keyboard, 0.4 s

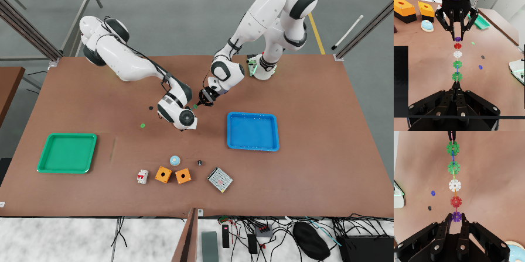R -153 930 390, -27 92 29, 59 40 -71, 30. L 2 936 528, -66 74 -15, -60 -39 70, 2. Camera 1043, -1 94 34, 100 1 0

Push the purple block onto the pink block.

R> d1 z14 L> r1 s1 x2
